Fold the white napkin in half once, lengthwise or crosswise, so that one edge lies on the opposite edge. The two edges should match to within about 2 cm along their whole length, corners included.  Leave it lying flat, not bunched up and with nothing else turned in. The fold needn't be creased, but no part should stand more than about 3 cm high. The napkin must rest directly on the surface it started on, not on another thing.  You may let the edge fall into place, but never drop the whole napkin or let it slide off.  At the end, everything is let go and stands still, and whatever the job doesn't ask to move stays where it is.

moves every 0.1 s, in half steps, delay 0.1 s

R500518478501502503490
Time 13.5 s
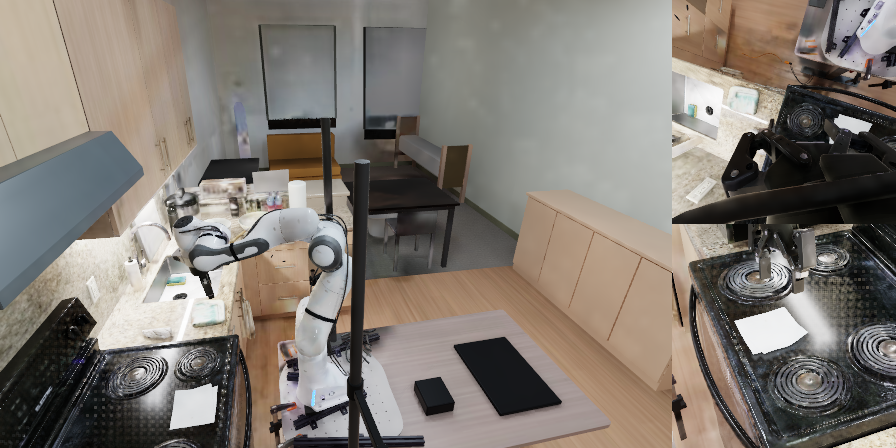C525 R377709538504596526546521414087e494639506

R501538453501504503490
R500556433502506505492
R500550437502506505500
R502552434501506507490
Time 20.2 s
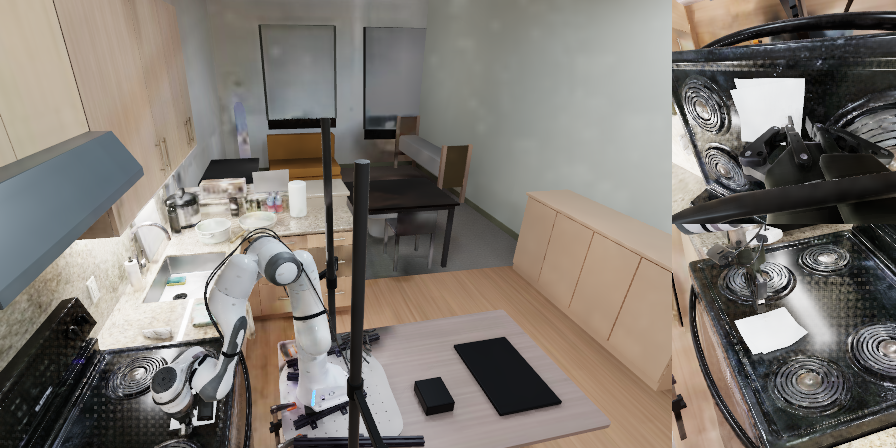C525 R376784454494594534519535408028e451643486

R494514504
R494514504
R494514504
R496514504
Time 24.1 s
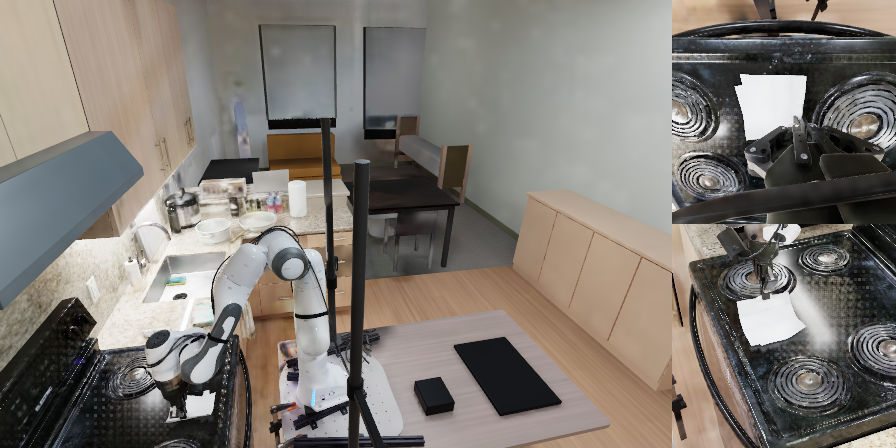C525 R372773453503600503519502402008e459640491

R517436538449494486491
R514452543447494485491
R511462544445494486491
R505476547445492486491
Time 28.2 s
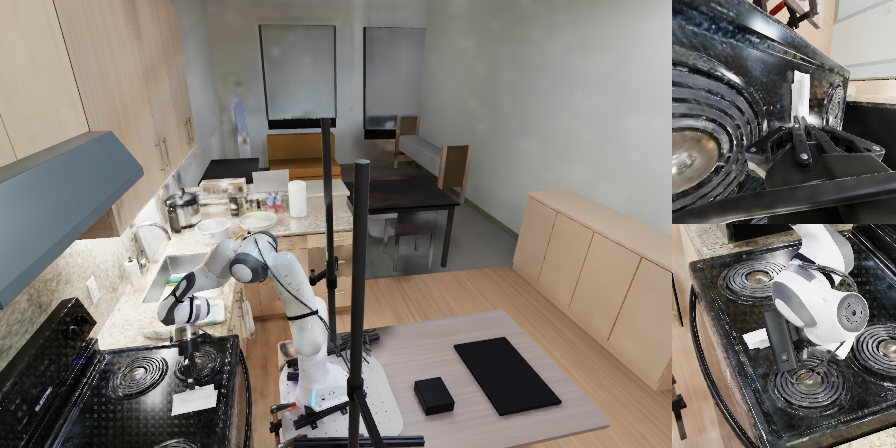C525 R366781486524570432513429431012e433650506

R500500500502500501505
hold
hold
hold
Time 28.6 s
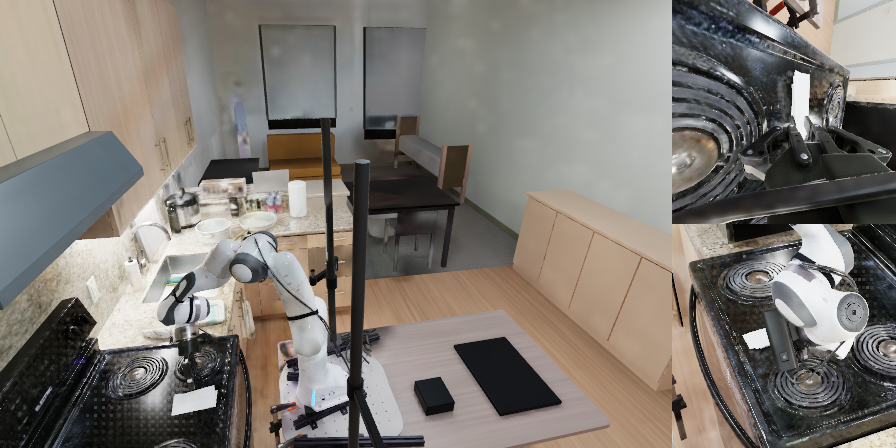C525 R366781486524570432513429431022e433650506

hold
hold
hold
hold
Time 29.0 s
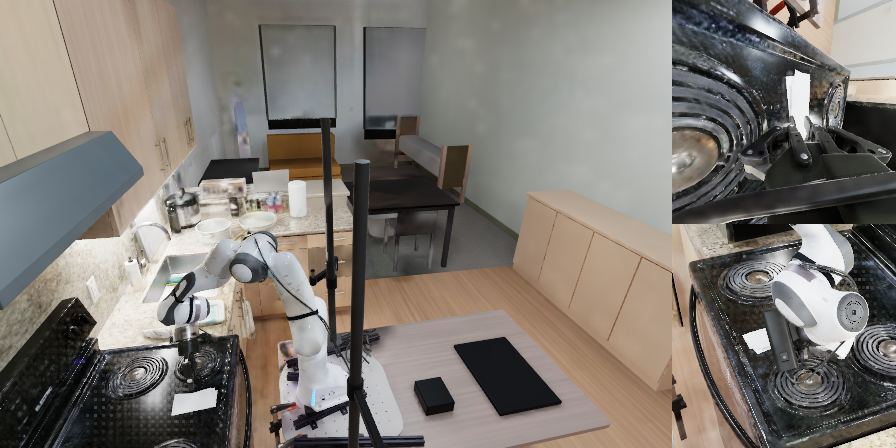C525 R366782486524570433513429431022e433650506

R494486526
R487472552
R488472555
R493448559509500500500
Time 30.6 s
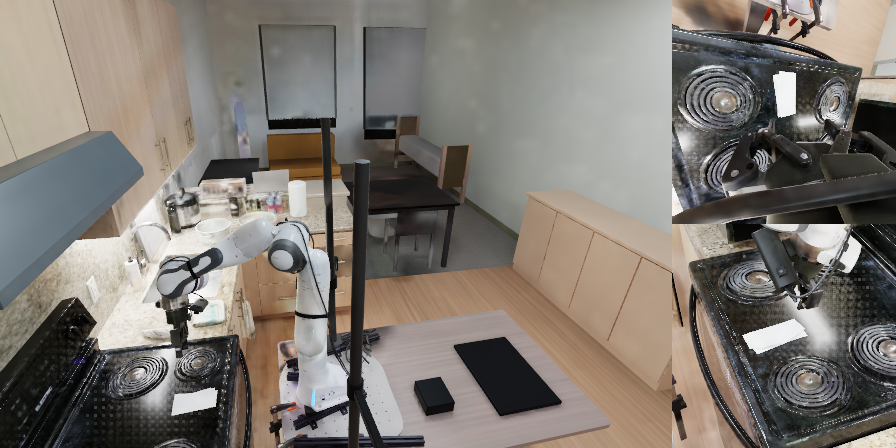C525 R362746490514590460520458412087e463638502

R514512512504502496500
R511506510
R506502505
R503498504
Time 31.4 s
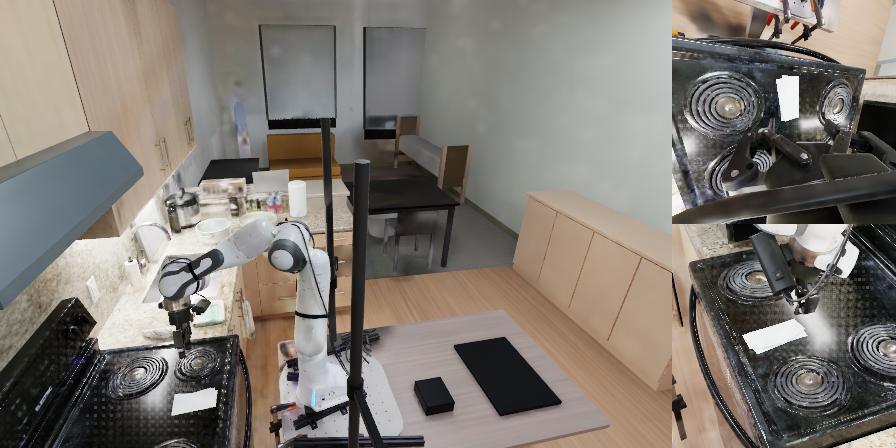C525 R364748492515591461518459411087e463638503

hold
hold
hold
hold
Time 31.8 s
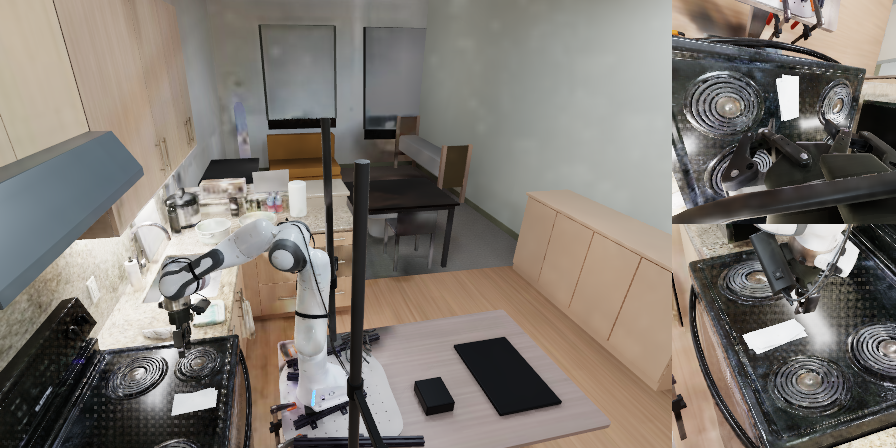C525 R364748492515591461518459411087e464638503

hold
hold
hold
hold
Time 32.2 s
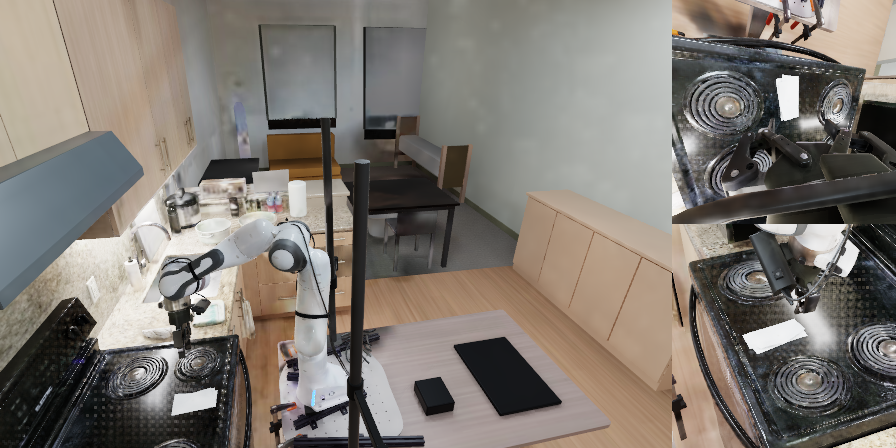C525 R364748492515591461519459411087e464638503

hold
hold
hold
hold
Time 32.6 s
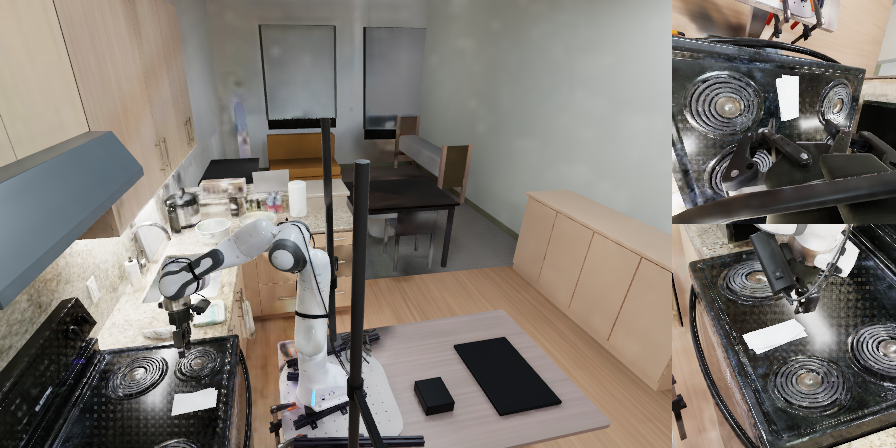C525 R364748492515591461518459411087e464638503

done
